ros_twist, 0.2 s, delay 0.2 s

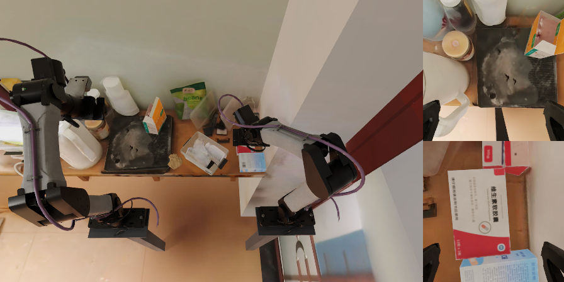R 300 -196 92, 42 -10 -90, -7 -99 8, 90. L 274 356 316, 47 1 -88, 2 -100 0, 90. Camera -184 -23 922, 50 -1 -87, -1 -100 1

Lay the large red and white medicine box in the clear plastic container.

right_twist: {linear: {x: 0.008, y: -0.003, z: -0.031}, angular: {x: 0.01, y: -0.01, z: 0.01}}
right_gripper: {position: 0.090}
left_twist: {linear: {x: 0.000, y: 0.000, z: 0.000}, angular: {x: 0.00, y: 0.00, z: 0.00}}
left_gripper: {position: 0.090}
